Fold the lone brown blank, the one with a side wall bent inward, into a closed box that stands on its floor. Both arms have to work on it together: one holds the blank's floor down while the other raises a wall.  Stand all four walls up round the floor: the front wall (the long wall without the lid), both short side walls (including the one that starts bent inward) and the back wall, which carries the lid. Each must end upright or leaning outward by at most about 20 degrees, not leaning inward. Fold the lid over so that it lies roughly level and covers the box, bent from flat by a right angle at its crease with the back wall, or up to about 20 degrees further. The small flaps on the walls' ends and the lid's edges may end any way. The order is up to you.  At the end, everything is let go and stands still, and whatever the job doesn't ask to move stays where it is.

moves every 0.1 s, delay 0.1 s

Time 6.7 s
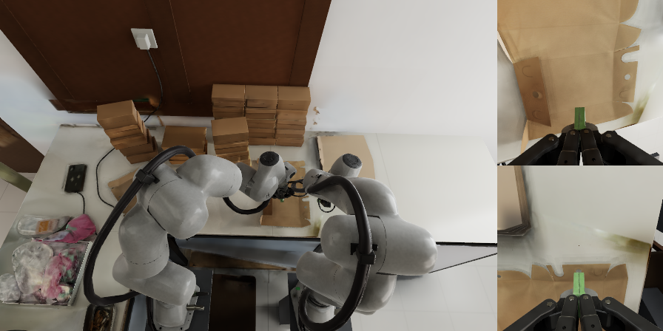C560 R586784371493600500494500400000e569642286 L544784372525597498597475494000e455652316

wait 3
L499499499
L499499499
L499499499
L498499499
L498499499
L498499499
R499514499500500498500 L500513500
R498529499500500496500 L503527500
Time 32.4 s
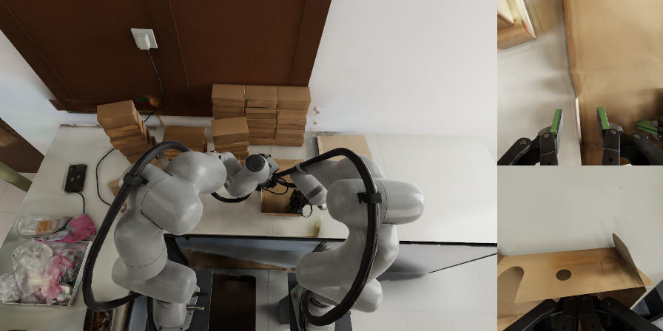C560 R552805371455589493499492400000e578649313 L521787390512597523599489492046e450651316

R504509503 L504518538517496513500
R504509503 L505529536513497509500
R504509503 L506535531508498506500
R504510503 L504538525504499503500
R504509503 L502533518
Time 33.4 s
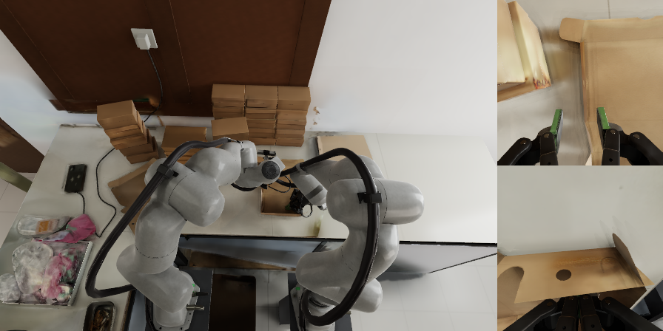C560 R552805371455589493499492400000e578649313 L521796407496591540600506496046e462659324

R504510503 L505522504
R504509503 L505522504
R504510503 L506521504
R504509503 L506519502
R504509503 L506517500
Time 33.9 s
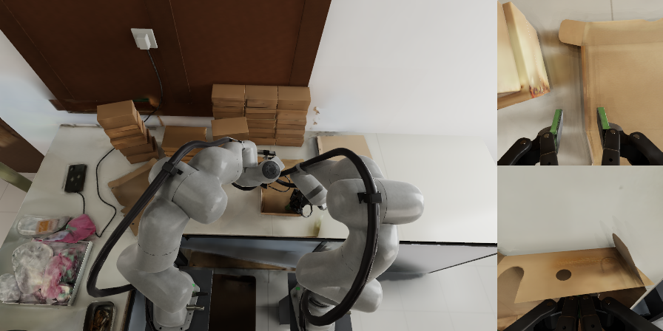C560 R552805371455589493499492400000e578649313 L521799409496591540600507496046e463661326

R504510503 L506515499
R504510503 L505514498
R504509503 L505513498
R504509503 L504513498
R504510503 L504512498
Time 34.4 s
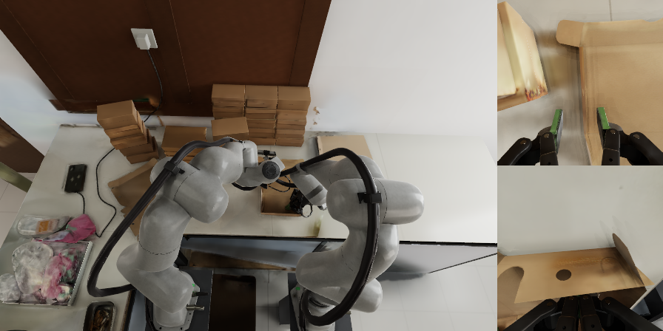C560 R552805371455589493499492400000e578649313 L521800409496591541600506495046e464662327

R504510503 L503509499
R504509503 L502504500
R504510503
R504510503 L500498501
R504510503 L500497500
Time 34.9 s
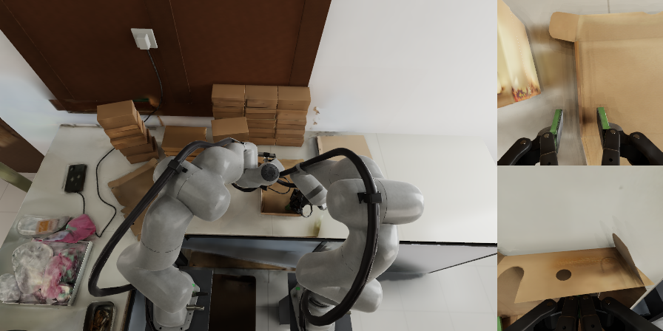C560 R552805371455589493499492400000e578649313 L522803409498591540600504495046e465664328

R504510503 L499498499
R504510503 L499498499
R504510503 L499498499
R504510503 L499498499
R504510503 L499498499
R504510503 L498498499
R504510503 L498498499
R504510503 L499498499500500500470
R504510503 L499498499500500500470
R504510503 L499499499500500500460
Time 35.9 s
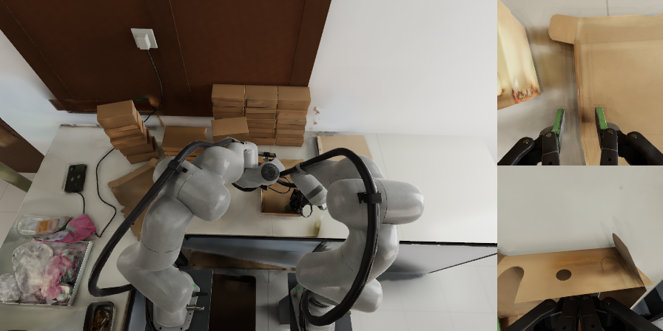C560 R552805371455589493499492400000e578649313 L522803409498591541600504495037e465664328

R504509503 L498499499500500500468
R504510503 L498500498500500500478
R504510503 L498500498500500500489
R504510503 L499501498
R504509503 L499501498
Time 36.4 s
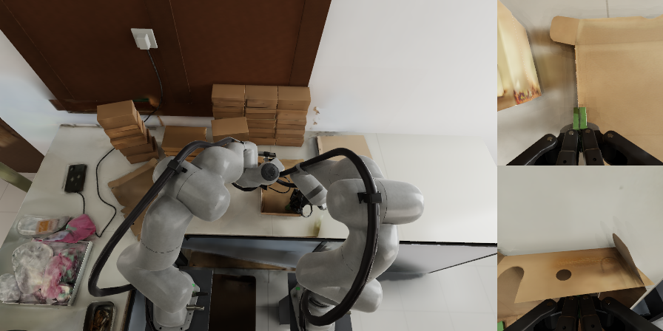C560 R552805371455589493499492400000e578649313 L522803409498591541600504495003e464664328

R504509503 L499501498
R504509503 L499501498
R504509503 L499501498
R504509503 L499501498
R504509503 L499500498
R504509503 L499497497504500500497
R504509503 L499494496508500500497
R504509503 L499492496512500500497
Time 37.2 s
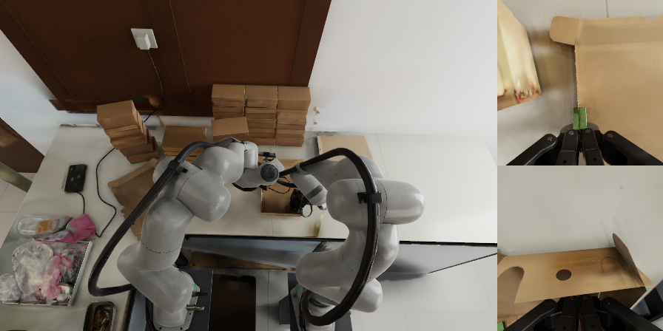C560 R552805371455589493499492400000e578649313 L522802409499590543600504495003e465664327

R504509503 L499490495513500500497
R505509503 L499489495514499500497
R505509503 L499489494514499499497
R505509503 L500488494515499499497
R505509503 L500487494517499500497
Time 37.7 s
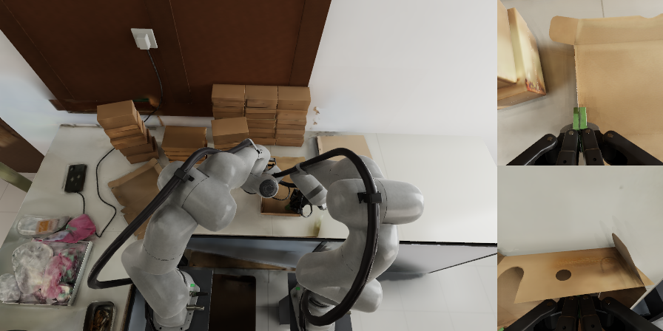C560 R552805371455589493499492400000e578649313 L522799408500581558600504495003e469662321

R505509503 L500486492519499500497
R505509503 L500485491522499499497
R505509503 L500485490522500499497
R505509503 L500485489522500499497
R505509503 L501487490519500499497
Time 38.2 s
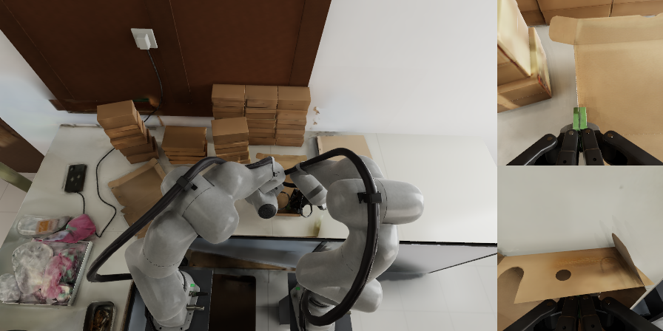C560 R552805371455589493499492400000e578649313 L522795405500564577600504497003e472660315

R505509503 L501489491516500499497
R505509503 L501491493512500499497
R505509503 L501493494509500500497
R505509503 L501495496506500500523
R505509503 L502496498504500500523
